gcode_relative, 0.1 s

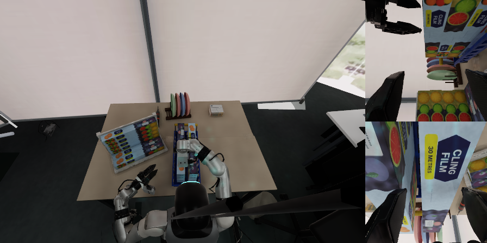R 333 25 222, 34 -2 -94, 2 100 -1, 57. L 248 170 191, 70 -72 -1, -1 1 -100, 63. Camera -87 48 1020, 62 -3 -79, -3 -100 2

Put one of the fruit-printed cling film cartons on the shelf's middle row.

T1 G91 G1 X0.3 Y0.6 Z-0.2 A-0.1 B0.0 C0.4 S55.9
T2 G91 G1 X0.3 Y0.2 Z0.2 A0.0 B0.0 C0.0 S61.6
